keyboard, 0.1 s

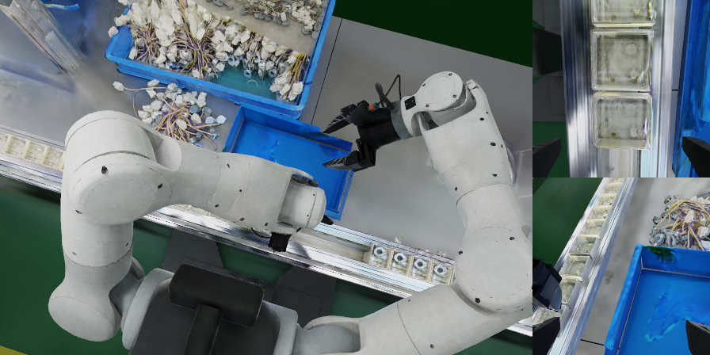R 145 808 275, -75 65 -11, 3 20 98, 79. L 48 915 123, -2 100 0, 29 0 96, 79. Camera 1114, 1 97 25, 100 -1 0

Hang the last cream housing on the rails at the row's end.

esc
